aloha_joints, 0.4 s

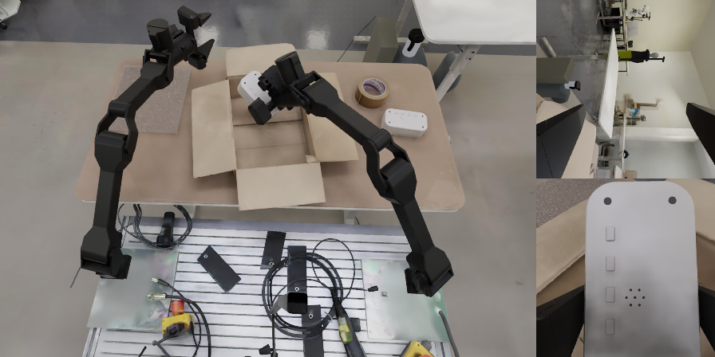R joints 40 139 131 -33 -8 -7, 482 28 159, 49 58 -65, 77 -64 0, 71. L joints -10 148 129 14 25 -88, 692 206 224, 81 -58 -7, 6 -4 100, 86. Camera -152 -21 904, 44 3 -90, 5 -100 -1
[-0.181, 2.579, 2.252, 0.249, 0.440, -1.542, 1.00, 0.701, 2.433, 2.286, -0.575, -0.131, -0.115, 0.83]

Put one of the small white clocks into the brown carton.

[-0.178, 2.580, 2.252, 0.248, 0.442, -1.539, 1.00, 0.702, 2.435, 2.245, -0.532, -0.130, -0.109, 0.74]
